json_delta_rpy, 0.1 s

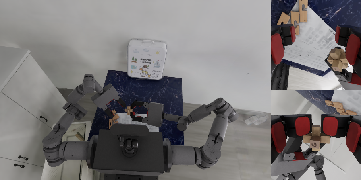R 405 32 137, 29 91 -31, -81 6 -59, 2. L 395 134 135, -3 -32 -95, 59 -77 24, 106. Camera -156 -29 1333, 54 2 -84, 4 -100 1

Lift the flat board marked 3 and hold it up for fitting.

{"right": {"position": {"x": -3.9, "y": -3.0, "z": -4.7}, "rotation": {"roll": -2.3, "pitch": 2.3, "yaw": 3.5}, "grip": 0.00}, "left": {"position": {"x": 1.6, "y": 1.8, "z": -5.5}, "rotation": {"roll": 0.4, "pitch": -3.8, "yaw": -8.5}}}
